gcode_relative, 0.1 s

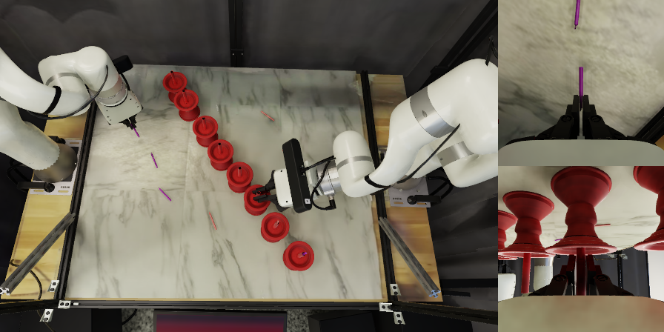R -112 -80 97, -13 87 -47, -99 -14 0, 11. L 122 311 51, -1 1 -100, -55 84 1, 3. Camera -341 -27 947, 35 -3 -94, 1 -100 3

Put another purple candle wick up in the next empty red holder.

T1 G91 G1 X0.0 Y0.0 Z0.0 A0.0 B0.0 C0.0 S8.2
T2 G91 G1 X0.9 Y-1.2 Z2.8 A-0.3 B-0.1 C0.0 S0.0
